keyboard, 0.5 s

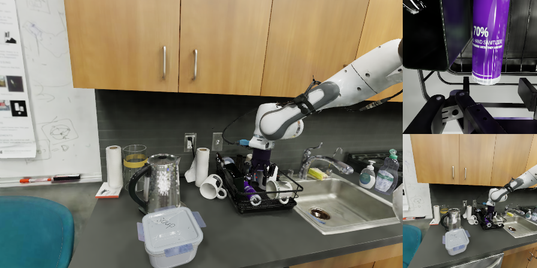R 261 408 755, -5 99 -10, 98 6 16, 60. Camera 670, 1 26 97, 100 -6 0

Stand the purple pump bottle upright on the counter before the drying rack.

> a2 f14 x1
